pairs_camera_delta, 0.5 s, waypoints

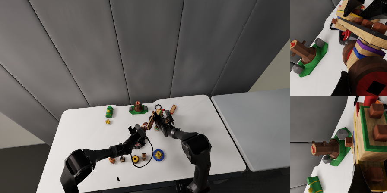R 80 159 1017, -24 -19 95, 44 86 28, 31. L -23 230 934, 41 -25 88, 66 75 -10, 51. Camera 1007, -3 -65 -76

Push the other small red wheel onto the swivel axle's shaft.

R: position x=+1 y=-1 z=+0 rotation rx=+0.2 ry=+0.0 rz=-0.1 grip=-31 | L: position x=+1 y=-1 z=+3 rotation rx=+0.1 ry=+0.1 rz=+0.2 grip=-40
